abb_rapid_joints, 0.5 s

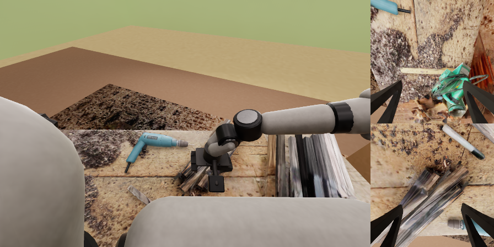R joints -66 46 -90 -124 -39 -13 -68, 307 -26 186, -1 0 -100, 0 100 0, 85. L joints -71 115 -73 -113 1 -14 -70, 280 469 347, 0 1 -100, -100 1 0, 89. Torso joints 680. Base. Camera 64 58 665, 71 0 -70, 1 -100 0
T_ROB_R: MoveAbsJ [-66.5,45.8,-89.5,-123.9,-38.5,-13.0,-67.8], vmax, fine, tool0;
T_ROB_R: g_MoveTo 84.9;
T_ROB_L: MoveAbsJ [-70.6,115.5,-72.6,-112.8,1.3,-13.7,-69.6], vmax, fine, tool0;
T_ROB_L: g_MoveTo 88.9;
Set_torso [680.0];
Set_base [0.0,0.0,0.0];

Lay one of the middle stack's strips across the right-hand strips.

T_ROB_R: MoveAbsJ [-70.5,59.2,-84.4,-128.9,-23.7,3.9,-70.1], vmax, fine, tool0;
T_ROB_R: g_MoveTo 84.8;
T_ROB_L: g_MoveTo 89.6;
Set_base [-0.2,-0.2,0.0];
